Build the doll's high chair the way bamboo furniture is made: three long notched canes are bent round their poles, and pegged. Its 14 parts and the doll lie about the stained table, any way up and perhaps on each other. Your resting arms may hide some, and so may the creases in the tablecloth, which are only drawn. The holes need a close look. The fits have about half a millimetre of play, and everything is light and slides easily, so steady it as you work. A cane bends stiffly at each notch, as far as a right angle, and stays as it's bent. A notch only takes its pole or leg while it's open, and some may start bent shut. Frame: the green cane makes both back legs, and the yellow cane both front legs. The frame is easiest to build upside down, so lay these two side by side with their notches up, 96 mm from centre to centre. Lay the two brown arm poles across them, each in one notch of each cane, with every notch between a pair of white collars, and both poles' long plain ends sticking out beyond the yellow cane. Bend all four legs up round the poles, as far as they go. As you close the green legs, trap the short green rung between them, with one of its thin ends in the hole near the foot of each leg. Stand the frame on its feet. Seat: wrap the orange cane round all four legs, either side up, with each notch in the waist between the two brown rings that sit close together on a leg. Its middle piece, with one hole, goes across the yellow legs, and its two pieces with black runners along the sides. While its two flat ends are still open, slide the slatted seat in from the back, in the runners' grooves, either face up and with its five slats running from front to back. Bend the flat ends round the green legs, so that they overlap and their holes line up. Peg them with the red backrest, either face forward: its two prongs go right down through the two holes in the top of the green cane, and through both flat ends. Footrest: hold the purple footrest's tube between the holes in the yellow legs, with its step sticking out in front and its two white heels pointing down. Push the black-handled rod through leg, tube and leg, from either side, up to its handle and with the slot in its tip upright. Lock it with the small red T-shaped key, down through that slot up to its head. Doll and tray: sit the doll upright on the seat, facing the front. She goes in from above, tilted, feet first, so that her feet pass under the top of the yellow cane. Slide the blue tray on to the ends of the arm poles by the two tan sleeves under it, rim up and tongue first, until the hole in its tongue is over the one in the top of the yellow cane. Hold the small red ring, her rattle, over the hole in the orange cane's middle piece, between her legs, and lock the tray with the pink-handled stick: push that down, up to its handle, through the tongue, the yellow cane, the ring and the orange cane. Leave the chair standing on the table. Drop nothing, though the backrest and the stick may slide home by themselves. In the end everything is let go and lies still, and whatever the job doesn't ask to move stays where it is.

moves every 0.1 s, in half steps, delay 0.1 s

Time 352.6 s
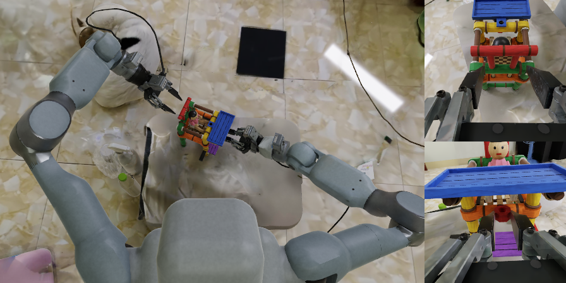C569 R502781370411526537539502592021e628726283 L468760386568567472463500407053e396673323

R475498515 L446526423497486484500
R479498515 L449548393493488484493
R477496513 L462556386495492486493
R490496509 L470560384495492488491e414542414
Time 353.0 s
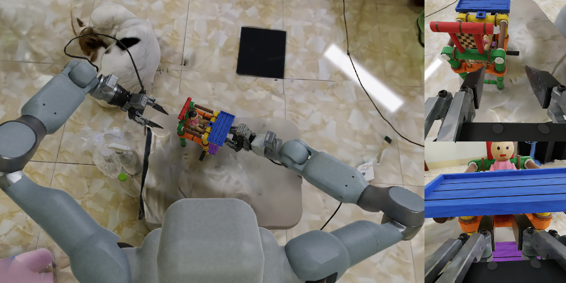C569 R497781372411526537539502592021e626728286 L457768369578559479472502404048e380676309

R498496506 L472560386495492488494e418554410
R502498504 L480560389495492486492
R502498504 L483564391495494488495
R502498504 L482568389495494490493
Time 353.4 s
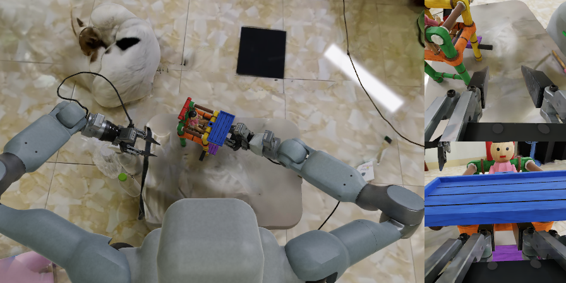C569 R496781372411526537539502592021e625729287 L451781348584552483479502402039e366686292

L484568389495492490495e457564408
L488570389495492488492e462566410
L491568395497490488494
L496552420496494492495
